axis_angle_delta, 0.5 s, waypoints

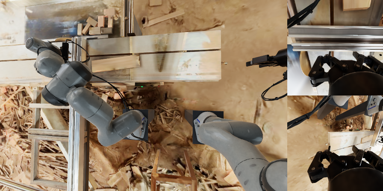R 330 -408 378, -1 47 -88, 0 88 47, 88. L 471 791 175, 0 1 -100, -100 0 0, 88. Camera 152 6 1148, 3 18 -98, 1 -98 -18

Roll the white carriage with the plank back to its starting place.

right position: 0.0 0.0 0.0; gripper: 8.7
left position: 0.0 -7.9 -0.1; rotation: -0.92 0.39 -0.02 0.6; gripper: 8.8
